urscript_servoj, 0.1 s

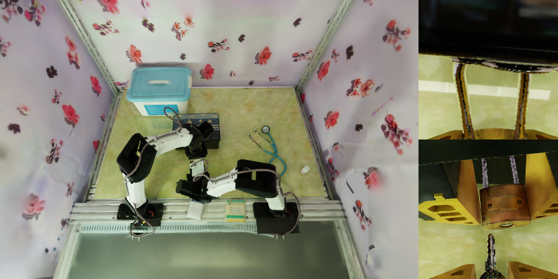R joints 81 114 55 0 61 55, 207 53 44, 90 11 -43, 13 -99 2, 15. L joints -45 108 75 -52 0 -53, 256 49 46, 6 -6 -100, 13 -99 7, 29. Camera -165 -3 950, 50 -1 -87, -1 -100 0
servoj([1.4119, 1.9902, 0.9611, -0.0022, 1.0643, 0.9590]) # right
rq_move(214) # right
servoj([-0.7830, 1.8843, 1.3170, -0.9089, -0.0046, -0.9241]) # left
rq_move(174) # left

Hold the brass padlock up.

servoj([1.4055, 2.0001, 0.9472, 0.0146, 1.0932, 0.9330]) # right
rq_move(229) # right
servoj([-0.7774, 1.9097, 1.3350, -0.9111, -0.0386, -0.9003]) # left
rq_move(210) # left
